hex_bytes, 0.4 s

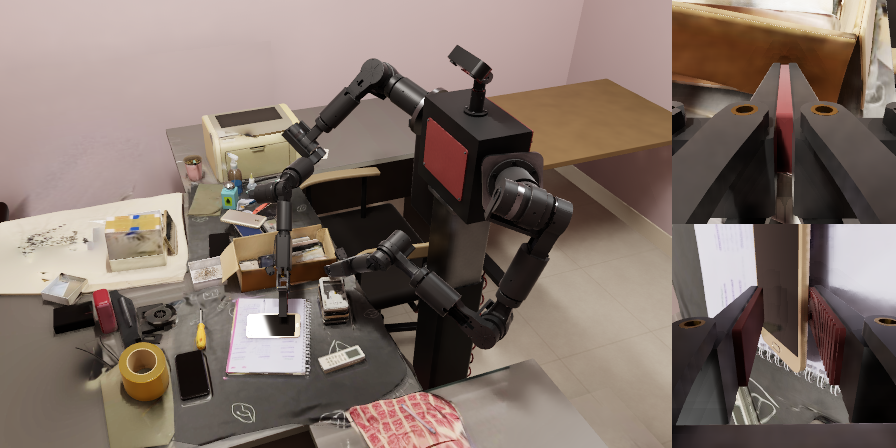R -152 1233 1356, 0 70 -71, 0 71 70, 28. L -24 1219 1535, -39 62 68, 87 1 49, 0. Camera 1282, 0 56 83, 100 0 0

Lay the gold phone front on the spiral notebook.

7F78446E37F57FB8029A9800800800800800800FFF
